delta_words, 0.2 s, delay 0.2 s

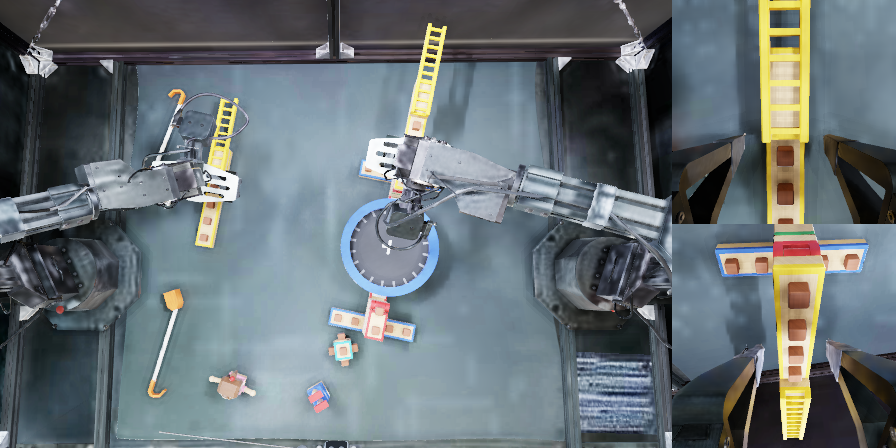R 120 715 190, 7 96 27, -98 1 21, 44. L -239 823 174, 4 97 26, 98 1 -18, 59. Camera 853, -1 99 11, 100 1 0

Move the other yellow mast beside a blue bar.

R open 1 L down 15 away 3 tipaway 0 open 1
